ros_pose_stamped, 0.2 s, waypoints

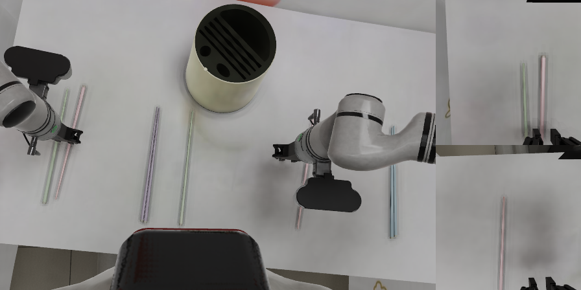R 241 -209 72, 0 1 -100, 10 100 1, 18. L 280 234 38, -1 0 -100, -18 -98 0, 19. Camera 144 11 905, 14 -9 -99, 0 -100 9
right_pose: {position: {x: 0.2411, y: -0.2086, z: 0.0721}, orientation: {x: -0.048, y: -0.999, z: -0.003, w: 0.000}}
right_gripper: {position: 0.0176}
left_pose: {position: {x: 0.2796, y: 0.2338, z: 0.0384}, orientation: {x: -0.996, y: 0.088, z: 0.003, w: 0.002}}
left_gripper: {position: 0.0188}

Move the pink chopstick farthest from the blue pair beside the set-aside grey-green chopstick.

right_pose: {position: {x: 0.2410, y: -0.2091, z: 0.0720}, orientation: {x: -0.049, y: -0.999, z: -0.003, w: 0.000}}
right_gripper: {position: 0.0173}
left_pose: {position: {x: 0.2782, y: 0.2320, z: 0.0326}, orientation: {x: -0.996, y: 0.093, z: 0.003, w: 0.002}}
left_gripper: {position: 0.0190}
